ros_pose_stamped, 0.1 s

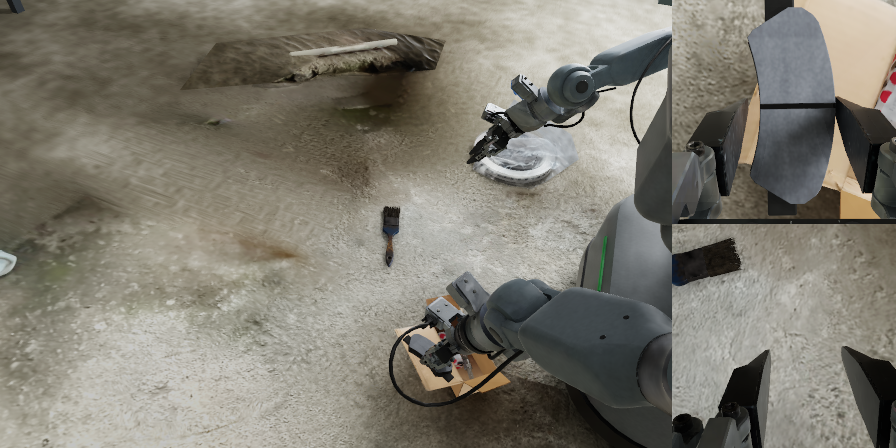R 371 -272 185, 57 5 -82, 9 -100 0, 40. L 297 298 141, 37 -16 -92, -42 -91 -1, 46. Camera 261 808 993, 29 -63 -72, -91 -42 0
right_pose: {position: {x: 0.3707, y: -0.2721, z: 0.1851}, orientation: {x: -0.952, y: -0.042, z: -0.302, w: 0.012}}
right_gripper: {position: 0.0397}
left_pose: {position: {x: 0.2974, y: 0.2981, z: 0.1407}, orientation: {x: 0.955, y: -0.212, z: 0.202, w: 0.040}}
left_gripper: {position: 0.0465}

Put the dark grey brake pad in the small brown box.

left_pose: {position: {x: 0.2627, y: 0.2402, z: 0.1438}, orientation: {x: 0.925, y: -0.318, z: 0.196, w: 0.069}}
left_gripper: {position: 0.0295}
